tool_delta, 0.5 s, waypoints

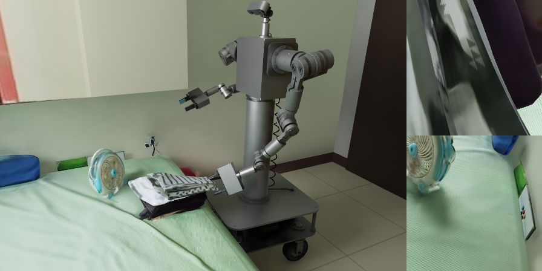R -123 483 1889, -87 37 -34, -45 -30 84, 82. L 55 817 1442, -85 50 18, 41 83 -37, 82. Camera 923, 0 34 94, 100 0 0

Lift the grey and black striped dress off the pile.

L498491516500500500500
